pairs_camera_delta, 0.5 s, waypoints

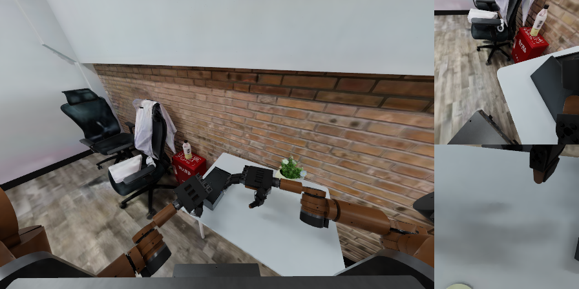R 150 283 657, -10 91 40, 49 39 -78, 132, tips -93 -52 164, -167 -193 133, -142 -215 130, -37 -90 43, -19 -109 34. L -87 299 703, -7 57 82, 19 -80 57, 0, tips -93 89 131, -90 101 130, -44 75 94, -37 90 43, -18 109 36. Base. Camera 717, 0 -82 -57

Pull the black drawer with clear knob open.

R: position x=+2 y=+5 z=-5 rotation rx=-0.5 ry=-0.2 rz=+0.8 grip=-1 thumb thumb_x=+0 thumb_y=+1 thumb_z=+0 index index_x=+0 index_y=+0 index_z=+0 middle middle_x=+0 middle_y=+0 middle_z=+0 ring ring_x=+0 ring_y=+0 ring_z=+0 little little_x=+0 little_y=+0 little_z=+0 | L: position x=+0 y=+0 z=+0 rotation rx=+0.0 ry=-0.1 rz=-0.1 index index_x=+0 index_y=+0 index_z=+0 middle middle_x=+0 middle_y=+0 middle_z=+0 ring ring_x=+0 ring_y=+0 ring_z=-1 little little_x=+0 little_y=+0 little_z=+0 | base forward=+0 left=+0 turn_left=+0.0
